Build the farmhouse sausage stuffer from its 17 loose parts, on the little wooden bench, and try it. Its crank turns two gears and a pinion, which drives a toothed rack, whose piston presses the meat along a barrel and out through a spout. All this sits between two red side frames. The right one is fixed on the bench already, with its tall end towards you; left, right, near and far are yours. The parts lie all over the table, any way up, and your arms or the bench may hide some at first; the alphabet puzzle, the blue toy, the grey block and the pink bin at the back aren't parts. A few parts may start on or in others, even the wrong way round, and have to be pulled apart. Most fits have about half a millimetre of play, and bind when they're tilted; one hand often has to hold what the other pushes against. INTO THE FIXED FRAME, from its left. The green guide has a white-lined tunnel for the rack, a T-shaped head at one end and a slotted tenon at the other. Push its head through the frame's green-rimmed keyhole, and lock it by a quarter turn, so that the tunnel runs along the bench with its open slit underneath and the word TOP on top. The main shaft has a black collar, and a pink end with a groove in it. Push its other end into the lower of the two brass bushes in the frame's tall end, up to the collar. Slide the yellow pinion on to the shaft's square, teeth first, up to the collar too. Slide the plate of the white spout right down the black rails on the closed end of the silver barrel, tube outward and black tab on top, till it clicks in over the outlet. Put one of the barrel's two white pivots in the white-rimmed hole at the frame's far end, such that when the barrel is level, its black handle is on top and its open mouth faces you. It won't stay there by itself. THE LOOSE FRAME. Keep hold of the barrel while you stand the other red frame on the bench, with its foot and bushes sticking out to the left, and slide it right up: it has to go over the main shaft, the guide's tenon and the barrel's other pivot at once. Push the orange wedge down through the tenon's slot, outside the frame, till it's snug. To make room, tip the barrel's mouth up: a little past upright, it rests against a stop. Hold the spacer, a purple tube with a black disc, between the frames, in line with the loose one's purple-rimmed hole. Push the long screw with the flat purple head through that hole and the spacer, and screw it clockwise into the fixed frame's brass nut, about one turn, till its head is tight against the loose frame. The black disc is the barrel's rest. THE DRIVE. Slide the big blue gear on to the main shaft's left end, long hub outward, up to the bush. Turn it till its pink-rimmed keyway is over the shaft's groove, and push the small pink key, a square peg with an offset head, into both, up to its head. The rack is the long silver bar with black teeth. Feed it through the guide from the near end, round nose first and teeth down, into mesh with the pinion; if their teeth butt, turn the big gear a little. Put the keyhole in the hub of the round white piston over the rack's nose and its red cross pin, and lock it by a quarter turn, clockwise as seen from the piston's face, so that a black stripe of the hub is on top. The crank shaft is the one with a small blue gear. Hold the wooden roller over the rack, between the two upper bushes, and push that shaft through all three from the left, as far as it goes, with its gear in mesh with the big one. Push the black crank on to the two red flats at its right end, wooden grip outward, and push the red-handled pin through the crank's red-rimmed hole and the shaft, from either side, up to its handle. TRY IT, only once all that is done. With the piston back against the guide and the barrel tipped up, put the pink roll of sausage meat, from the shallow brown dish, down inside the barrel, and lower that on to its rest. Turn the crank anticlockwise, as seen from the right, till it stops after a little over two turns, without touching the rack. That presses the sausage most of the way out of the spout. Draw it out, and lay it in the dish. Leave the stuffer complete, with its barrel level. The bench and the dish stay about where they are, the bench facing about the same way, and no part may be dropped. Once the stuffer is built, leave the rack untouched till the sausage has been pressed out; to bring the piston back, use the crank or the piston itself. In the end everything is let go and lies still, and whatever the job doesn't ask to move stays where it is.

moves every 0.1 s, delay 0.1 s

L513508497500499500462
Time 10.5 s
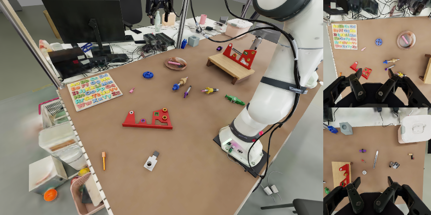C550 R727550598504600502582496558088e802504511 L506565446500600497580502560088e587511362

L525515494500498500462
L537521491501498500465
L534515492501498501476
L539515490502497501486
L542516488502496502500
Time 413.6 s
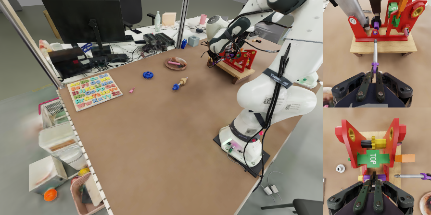C550 R669630514504600493415500448012e777517518 L621638489543587525551499414010e615514377

R499503505503502497490
R500502505502502498490
R500501504
R501500503
R501500502
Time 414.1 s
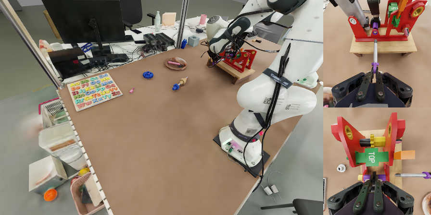C550 R668631514506600495414503450012e776518519 L621638489543587525551499414010e615514377

R502500502
R502500502
R502500502
R502500502
R502500502
R502500502
R502500502
R502500502
R501502501
R501505501
R501507501
R501508501
R501509500
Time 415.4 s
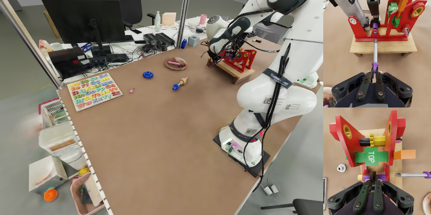C550 R668632515506600496414503450012e775518519 L621638489543587525551499414010e615514377

R501509500
R501507500
R501506500
R500505500
R500504500
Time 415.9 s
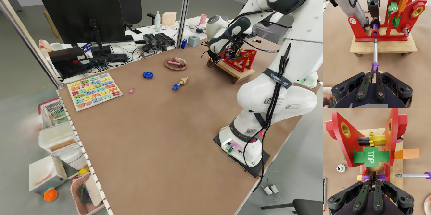C550 R668633515507600496414504450012e774519519 L621638489543587525551499414010e615514377

R501504500
R501504500
R501504500
R501504500
R501504500
R501504500
R500503500
R500503500
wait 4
L504500502501500498491
L508501505502499497491
L511501508503499495491
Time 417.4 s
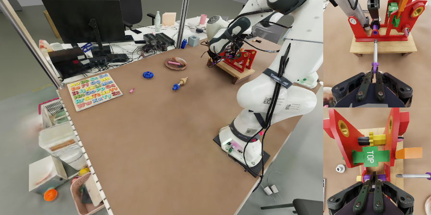C550 R668634515507600495413504450012e774519520 L621638489543587525551499414010e615514377

L512501509503499494491
L509502509503500495491
L507503510503500496491
L508503511503501497491
L508504512503501498491
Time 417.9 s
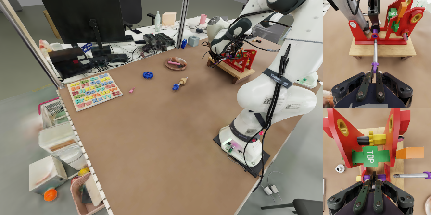C550 R668634515507600495413504450012e774519520 L625638489546585526552498415010e615514377

L509504513503501498491
L506504513503501499491
L504504513503501499491
L502504513
L501505513
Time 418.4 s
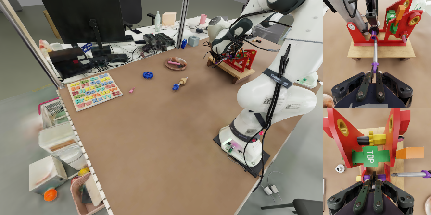C550 R668634515507600495413504450012e774519520 L627637489547584526552497414010e615514377

L501505512
L501505512
L501505512
L501505512
L501505512
L500505511
L500505508
L500503505
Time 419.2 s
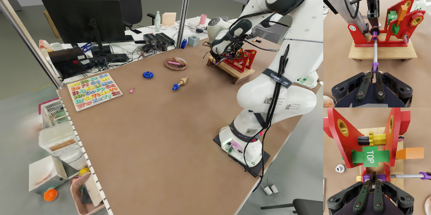C550 R668634515507600496413503450012e774519519 L627638491548584527551498414010e615515379

L500501503
L500499502
L500499502
hold
hold
